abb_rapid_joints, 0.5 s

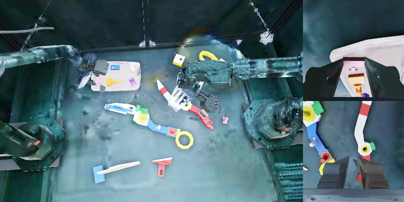R joints -15 6 13 0 70 -150, 97 -103 123, 0 0 -100, 72 -70 0, 17. L joints 59 10 34 -21 44 89, 263 246 25, -8 -25 -96, 95 -31 0, 39. Camera -168 27 795, 37 -3 -93, -9 -100 -1
T_ROB_R: MoveAbsJ [-15.2,6.3,13.3,-0.1,69.7,-150.4], vmax, fine, tool0;
T_ROB_R: g_MoveTo 17.5;
T_ROB_L: MoveAbsJ [58.5,10.0,33.6,-20.6,44.2,89.4], vmax, fine, tool0;
T_ROB_L: g_MoveTo 39.1;

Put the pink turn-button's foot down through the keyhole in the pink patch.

T_ROB_R: MoveAbsJ [-7.8,-0.2,18.7,-5.8,67.2,-150.4], vmax, fine, tool0;
T_ROB_R: g_MoveTo 28.2;
T_ROB_L: MoveAbsJ [57.1,6.1,31.3,-22.0,52.1,88.3], vmax, fine, tool0;
T_ROB_L: g_MoveTo 27.4;
